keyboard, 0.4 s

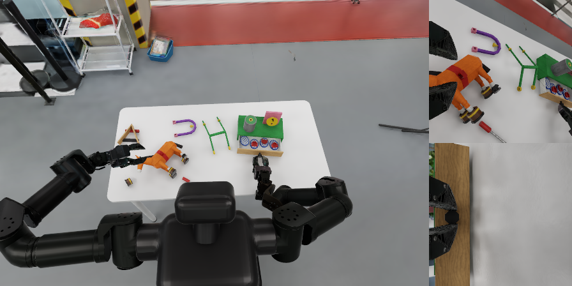R 253 1241 579, 7 50 86, -100 0 8, 20. L -324 1050 511, 55 69 47, 28 37 -88, 33. Camera 1280, 0 88 47, 100 0 0

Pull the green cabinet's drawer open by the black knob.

R> a1 s14 x20
